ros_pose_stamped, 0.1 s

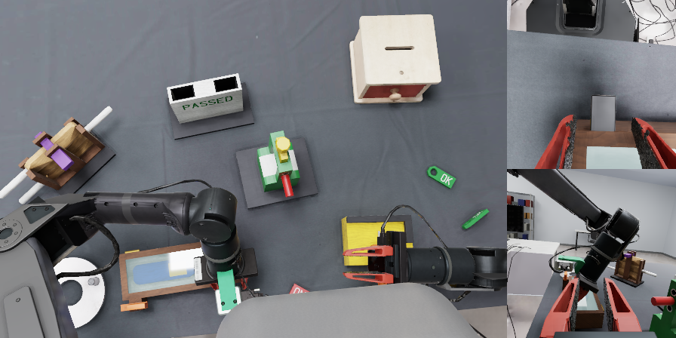R 197 -94 210, 12 98 13, 98 -14 11, 27. L 186 110 65, -47 -1 -88, -4 100 1, 40. Camera 211 64 921, 22 -3 -98, -12 -99 0
right_pose: {position: {x: 0.1969, y: -0.0936, z: 0.2098}, orientation: {x: -0.467, y: -0.463, z: -0.592, w: 0.466}}
right_gripper: {position: 0.0267}
left_pose: {position: {x: 0.1860, y: 0.1099, z: 0.0648}, orientation: {x: 0.019, y: -0.970, z: 0.000, w: 0.243}}
left_gripper: {position: 0.0400}

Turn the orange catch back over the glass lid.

right_pose: {position: {x: 0.1969, y: -0.0938, z: 0.2096}, orientation: {x: -0.467, y: -0.463, z: -0.592, w: 0.466}}
left_pose: {position: {x: 0.1863, y: 0.1100, z: 0.0789}, orientation: {x: 0.019, y: -0.970, z: 0.001, w: 0.241}}
left_gripper: {position: 0.0404}
